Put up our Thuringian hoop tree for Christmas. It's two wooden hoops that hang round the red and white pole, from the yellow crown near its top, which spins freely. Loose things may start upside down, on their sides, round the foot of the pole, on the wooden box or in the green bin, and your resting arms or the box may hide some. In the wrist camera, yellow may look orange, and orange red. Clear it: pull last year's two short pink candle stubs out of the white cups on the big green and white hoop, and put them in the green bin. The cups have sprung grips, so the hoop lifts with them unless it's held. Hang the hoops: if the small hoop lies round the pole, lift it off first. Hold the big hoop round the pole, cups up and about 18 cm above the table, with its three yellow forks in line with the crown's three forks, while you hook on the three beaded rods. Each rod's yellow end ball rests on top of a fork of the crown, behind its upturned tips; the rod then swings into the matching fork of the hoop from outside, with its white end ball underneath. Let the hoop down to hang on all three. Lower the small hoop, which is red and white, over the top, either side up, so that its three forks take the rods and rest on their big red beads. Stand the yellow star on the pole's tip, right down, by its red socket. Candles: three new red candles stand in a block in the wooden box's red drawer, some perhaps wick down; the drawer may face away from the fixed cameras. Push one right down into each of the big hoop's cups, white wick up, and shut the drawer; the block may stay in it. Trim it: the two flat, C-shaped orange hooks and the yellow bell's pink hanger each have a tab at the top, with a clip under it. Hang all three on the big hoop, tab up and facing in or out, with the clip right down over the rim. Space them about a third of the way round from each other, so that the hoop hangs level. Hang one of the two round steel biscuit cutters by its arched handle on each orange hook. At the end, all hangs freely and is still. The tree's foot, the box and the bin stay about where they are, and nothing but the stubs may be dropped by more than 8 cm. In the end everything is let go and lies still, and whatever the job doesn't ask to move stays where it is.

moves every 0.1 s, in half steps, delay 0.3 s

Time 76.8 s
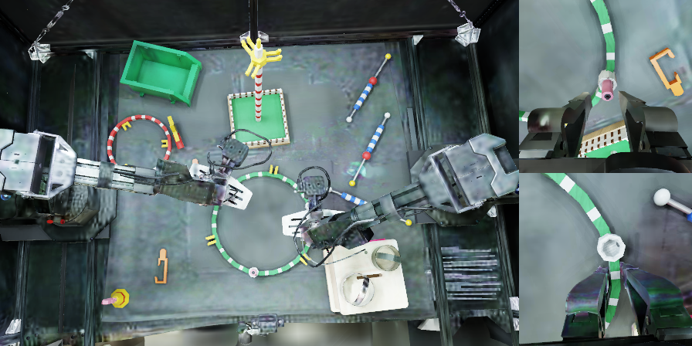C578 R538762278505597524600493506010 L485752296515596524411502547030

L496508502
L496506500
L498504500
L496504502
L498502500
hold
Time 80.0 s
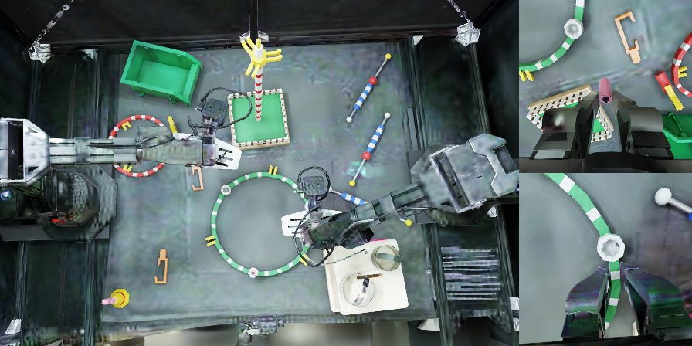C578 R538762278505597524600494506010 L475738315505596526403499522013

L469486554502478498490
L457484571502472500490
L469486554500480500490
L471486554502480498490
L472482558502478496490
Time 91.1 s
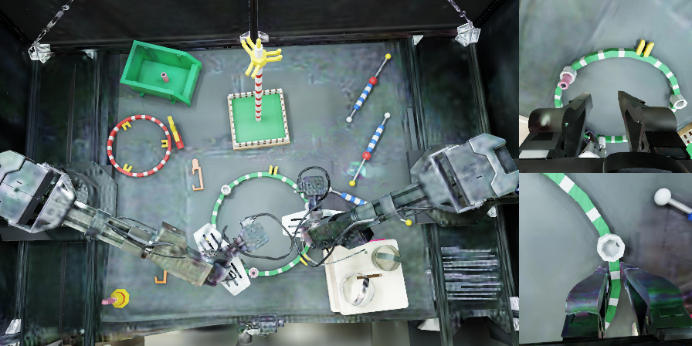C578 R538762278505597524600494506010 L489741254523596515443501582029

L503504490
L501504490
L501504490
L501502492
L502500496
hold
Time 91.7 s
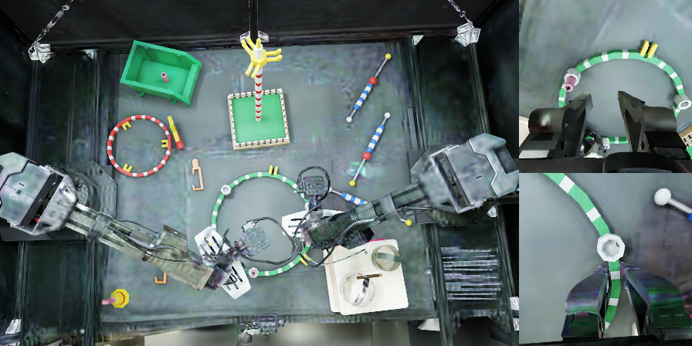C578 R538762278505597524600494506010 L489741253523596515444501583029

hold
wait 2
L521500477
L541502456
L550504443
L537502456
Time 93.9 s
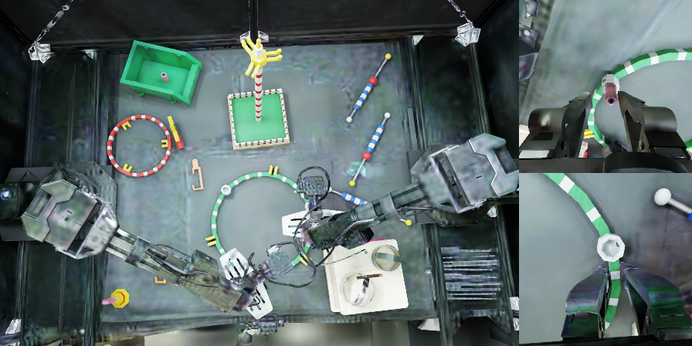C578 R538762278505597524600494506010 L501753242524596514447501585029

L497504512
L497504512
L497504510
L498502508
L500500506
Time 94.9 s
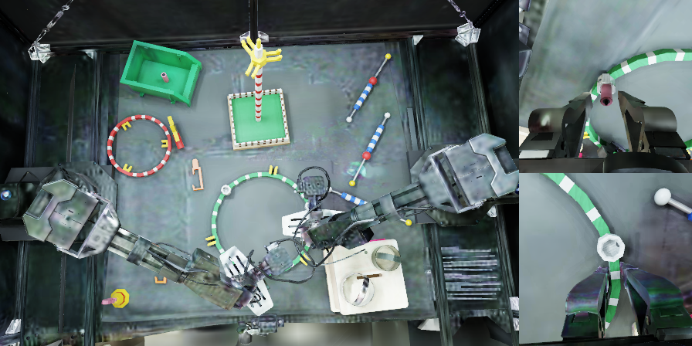C578 R538762278505597524600494506010 L501754244523596515445500583029

L498500500500500500484
L500500498500500500487
L500498498500500500487
L500500498500500500487
hold
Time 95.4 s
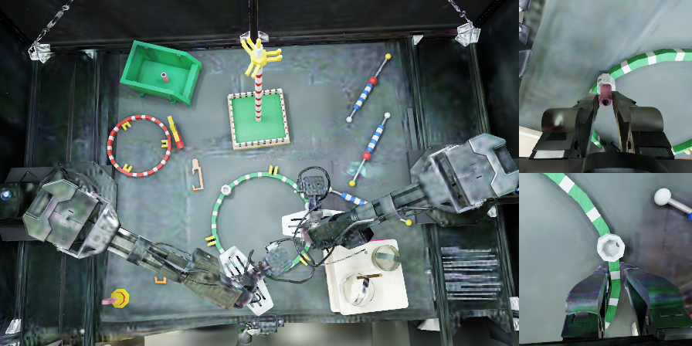C578 R538762278505597524600494506010 L501754244523596515445500583013

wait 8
L500484500
L500472502
L500450500
L502430498
L494422524498494500490
L487422551500490504490
L481440573502484506490
L479462585502482506490
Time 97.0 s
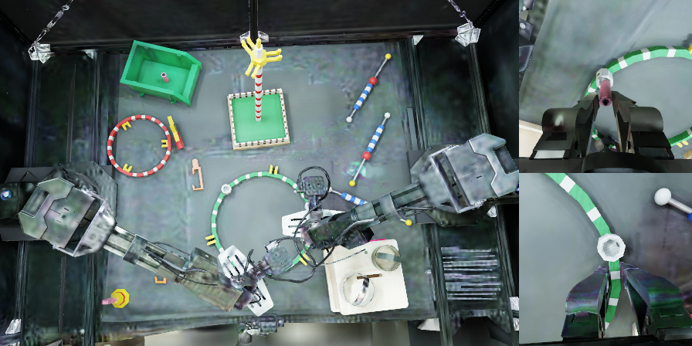C578 R538762278505597524600494506010 L500746245521596516443498582013

L471482584501482508490
L474490557502488506490
L472492556502488506490
L468492564501488508490
L465490578503484510490
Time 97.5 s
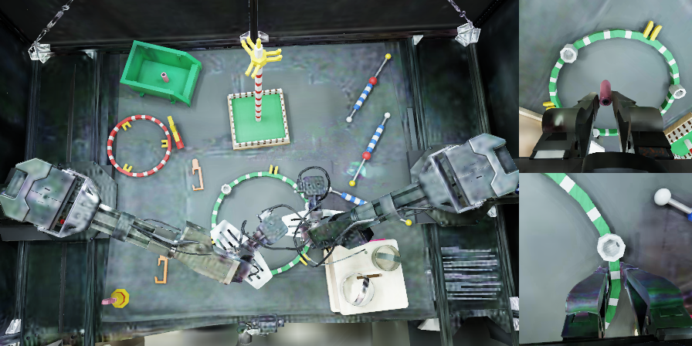C578 R538762278505597524600494506010 L496739261514597520433494574013

L474492562502488506490
L472494560502488506490
L468494564503488508490
L465492576503486510490
L474494562504488506490
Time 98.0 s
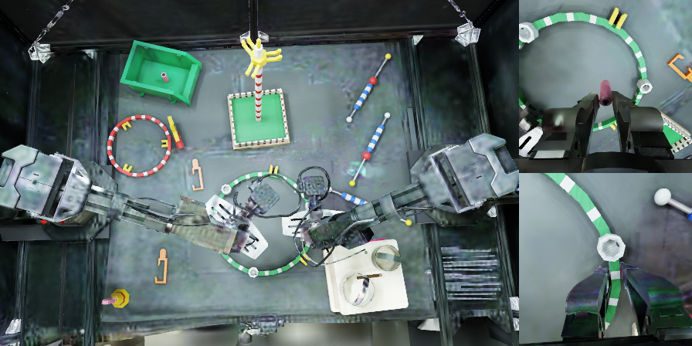C578 R538762278505597524600494506010 L491738274507597523427490567013

L472496560504488506490
L468496564503488508490
L463494576503486508490
L470496562502488506490
L470496560502488506490
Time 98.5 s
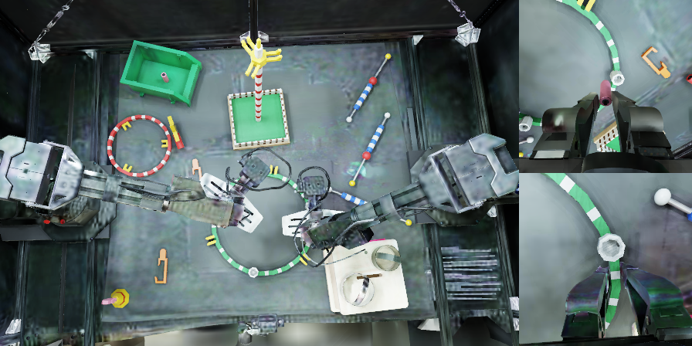C578 R538762278505597524600494506010 L485737287500597526421484559013

L466496564503488508490
L461496576503484510490
L468498560503488508490
L466498558504488506490
L464496560504488506490
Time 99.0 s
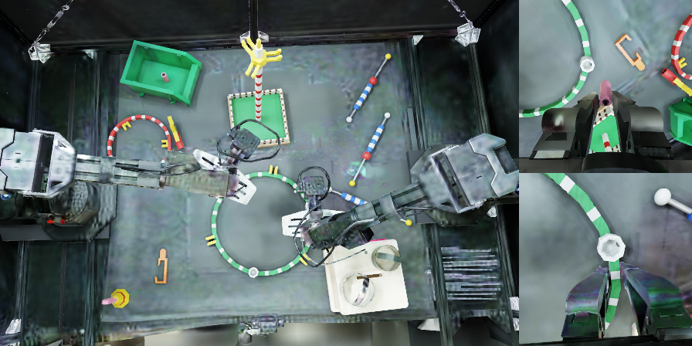C578 R538762278505597524600494506010 L480736300493596527416480551013

L459496574503486508490
L464496560501488508490
L464498558501488508490
L462496560503488508490
L457496571503484508490
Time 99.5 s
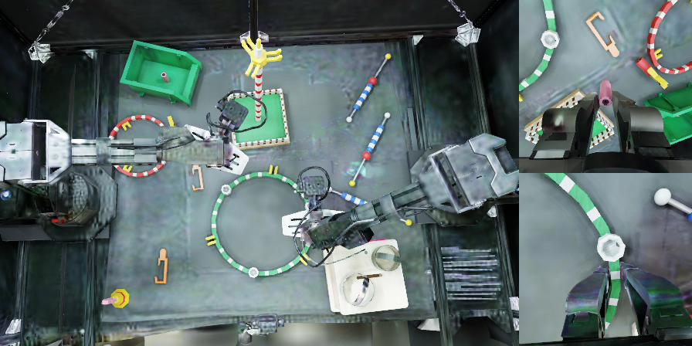C578 R538762278505597524600494506010 L473735316485595528412475539013

L464498556504488506490
L465498554504488506490
L462496558504488506490
L455496571503486508490
L464496558502488506490
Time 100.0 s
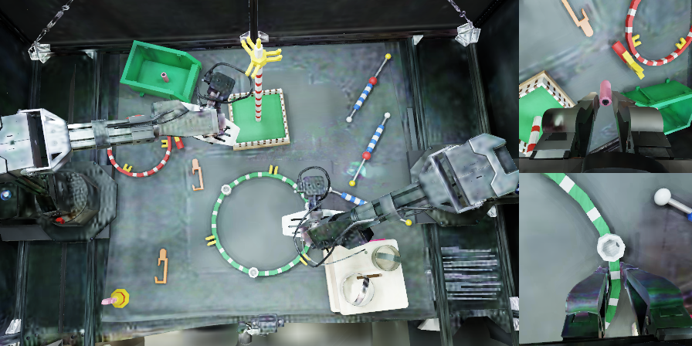C578 R538762278505597524600494506010 L467734328479594529409471530013

L466496556502488506490
L468496560504488506490
L463496572504486506490
L470500556504490506490
L470500556504488506490
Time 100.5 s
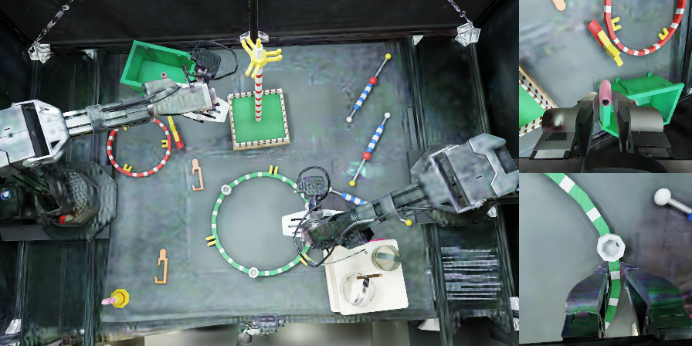C578 R538762278505597524600494506010 L459732341472592528408466520013

L470500562504488506490
L461500574504486506490
L468500558502488504490
L468502556504488504490
L466502560504488506490
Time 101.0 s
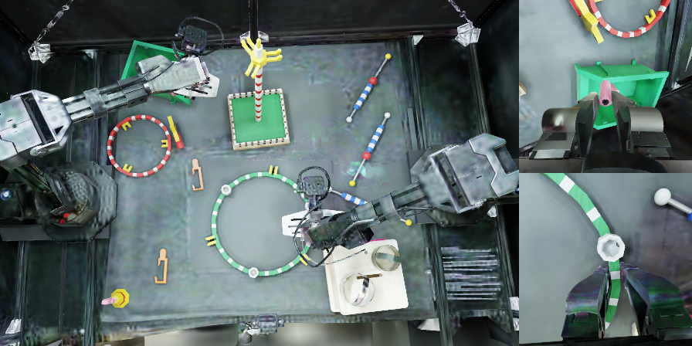C578 R538762278505597524600494506010 L453732353467590528408463511013

L459504572504486506490
L469504554502490504490
L475530541502492504490
L482550533502494504490
L484560531
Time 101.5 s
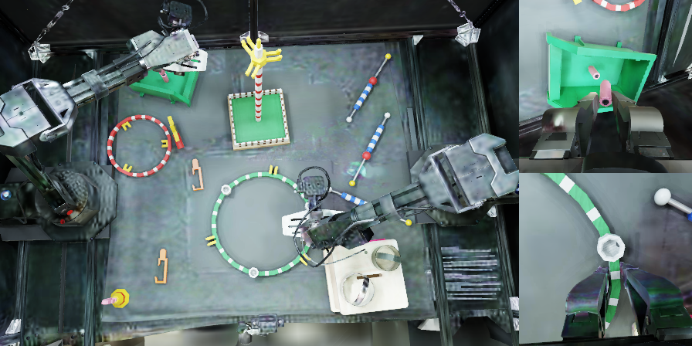C578 R538762278505597524600494506010 L445731366462588527408460500013

L483544519
L488540507
L492542499
L494544498
L494540496
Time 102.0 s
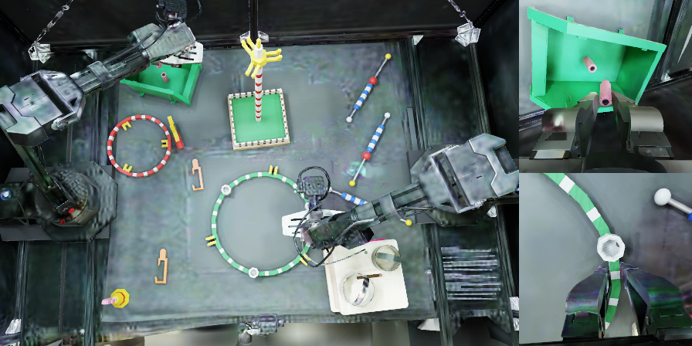C578 R538762278505597524600494506010 L442739373460588527409460496013

L494532498
L494530496
L494528498
L494528496
L494526496
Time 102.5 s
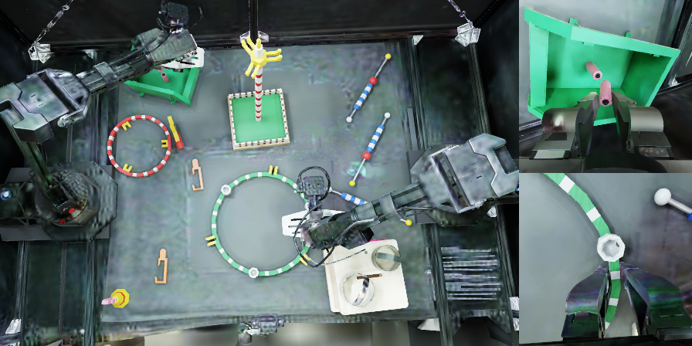C578 R538762278505597524600494506010 L442745373460588527409460496013

L492522496
L494518494
L494518494
L495518492
L495518492
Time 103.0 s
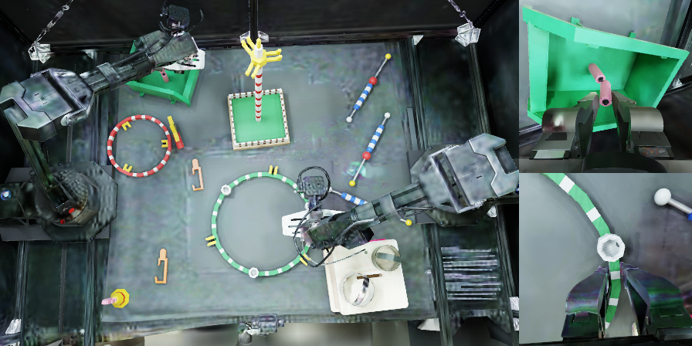C578 R538762278505597524600494506010 L442747374460587528409460496013

L495518492
L495518492
L495516492
L497516492
L497516492
L497516492
L495516492
L495516492
L497516490
L497516490
L497516492
L495516492496498502514
L497516490496498502513
L497516490496498502511
hold
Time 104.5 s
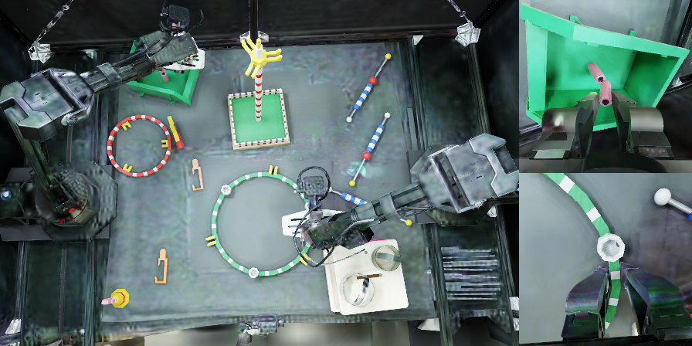C578 R538762278505597524600494506010 L442748374460587528409459496014

hold
hold
hold
hold
hold
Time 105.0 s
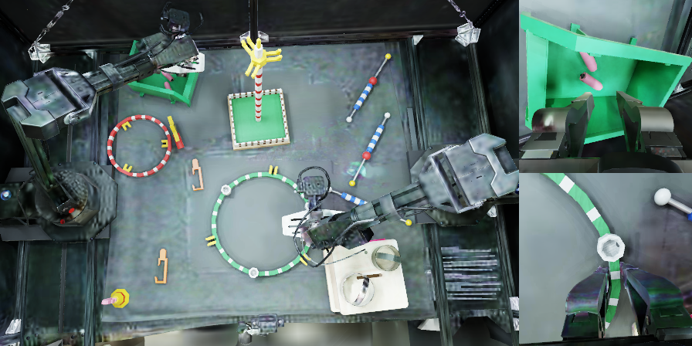C578 R538762278505597524600494506010 L441750373459587526409459496025

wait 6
L500472500
L500452500
L502438502
L506450504
L508456506
L508458506
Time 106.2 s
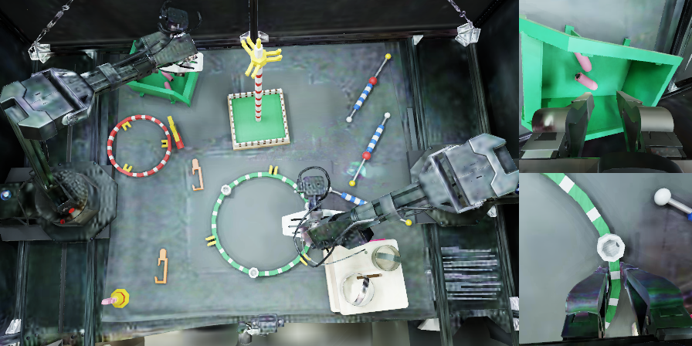C578 R538762278505597524600494506010 L440746372457587525410457496025

L510456507
L508460504
L508466504
L508468504
L510470507
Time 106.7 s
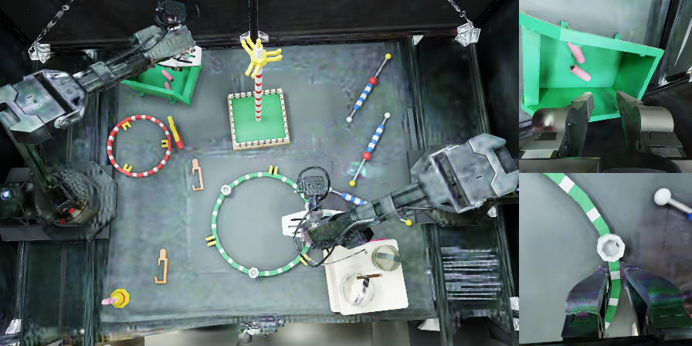C578 R538762278505597524600494506010 L440740372457587525410457496025

L508472506
L508472506
L508472504
L506476504
R502502500500500500522 L506480504
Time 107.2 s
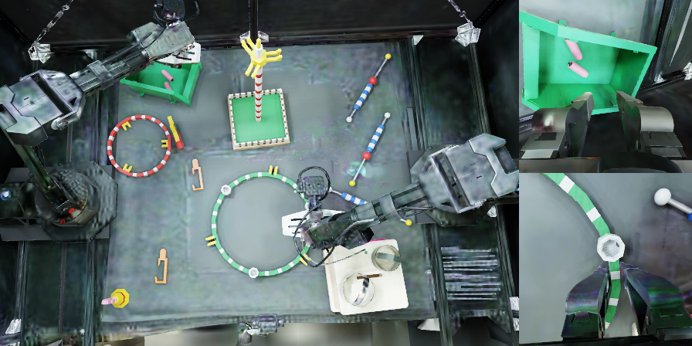C578 R538762278505597524600494506010 L440737372457587525410457496025

R502500500500500500522 L508482504
R500500500500500500517 L508484506
L508484506
L508486506
L506488502
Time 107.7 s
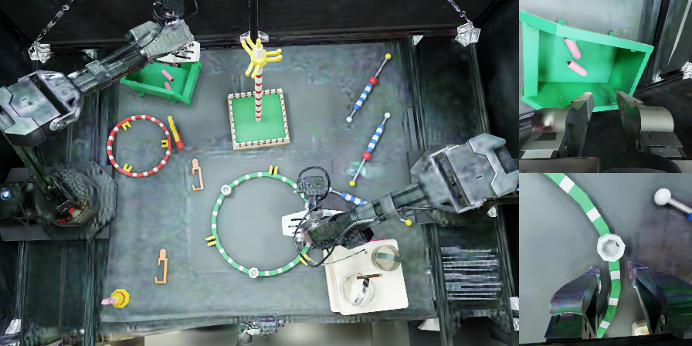C578 R538762278505597524600494506029 L440736372457587525410457496025

L504492502
L502496502
hold
hold
hold
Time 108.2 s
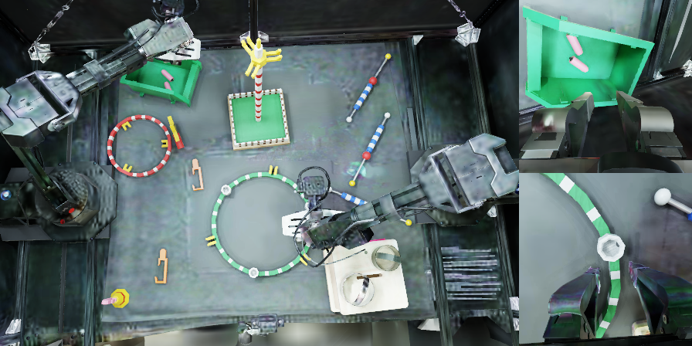C578 R538762278505597524600494506029 L441734373459587526409458496025

R498478494
R497456488
R493438482
R489428477
R508446495488480503508
R531464512478458505508
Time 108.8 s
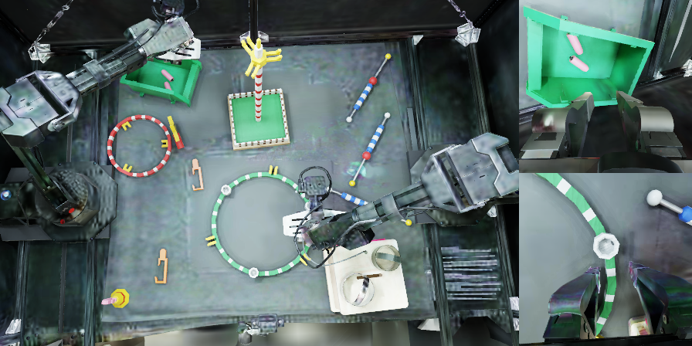C578 R539759278507597525600492505029 L441734373459587526409458496025

R546478527472450506505
R552484535472450506500
R558486536472450506500
R560490534473448508500
R564492532473450508500
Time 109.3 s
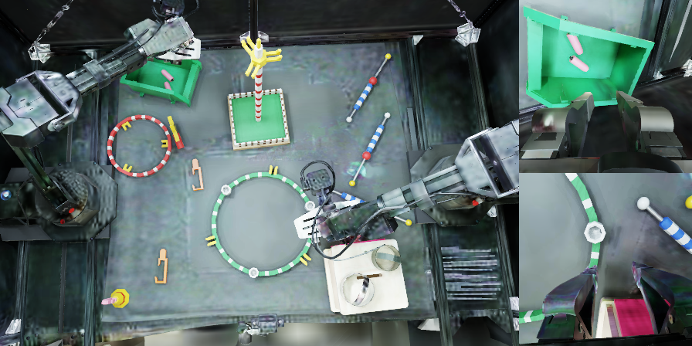C578 R545751278500599514594495533036 L441734373459587526409458496025

R564494530473450508500
R566494528473450510500
R568496528473450510500
R570498526475452510500
R573498523475452510500
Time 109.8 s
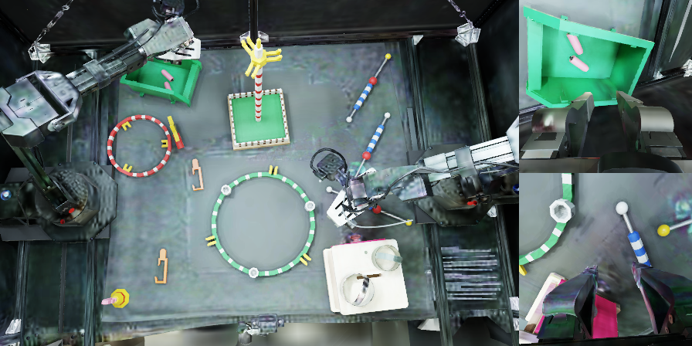C578 R559749285494600492570510571036 L441734373459587526409458496025

R547500513484472507500
R522502505490494501500
R506504498
R502504500
hold
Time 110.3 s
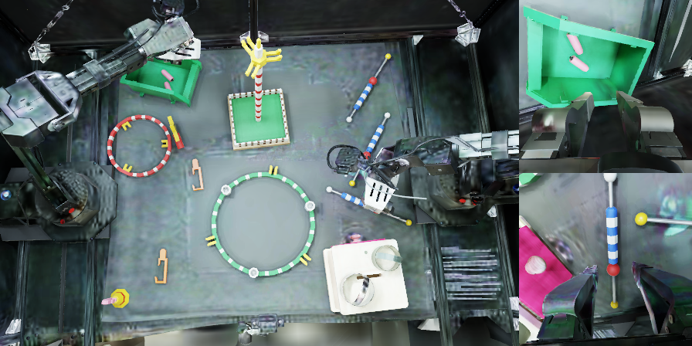C578 R572748290493597475539526588036 L441734373459587526409458496025

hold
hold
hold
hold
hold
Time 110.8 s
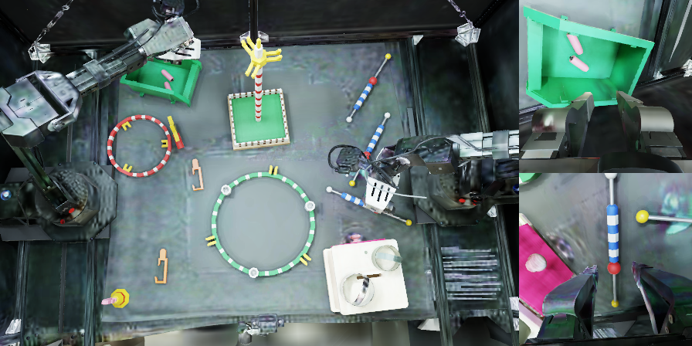C578 R572748290493596474540527588036 L441734373459587526409458496025

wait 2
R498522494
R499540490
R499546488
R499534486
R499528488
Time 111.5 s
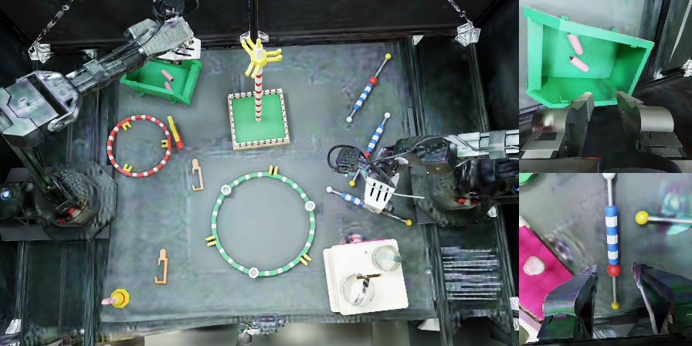C578 R572750290493596473541527587036 L441734373459587526409459496025

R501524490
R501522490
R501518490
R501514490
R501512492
